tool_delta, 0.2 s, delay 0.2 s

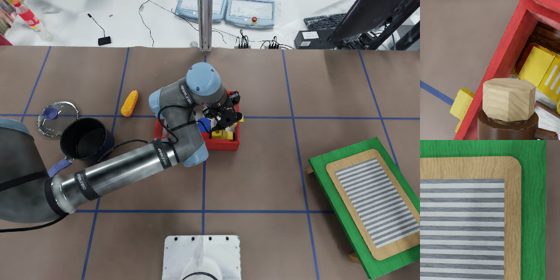R 654 536 80, -8 100 -3, 95 8 31, 43. L 69 676 382, 27 93 25, -85 35 -39, 54. Camera 788, 1 93 36, 100 -1 0

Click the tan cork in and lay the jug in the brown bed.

R500500500500500500501 L476500501486502545460
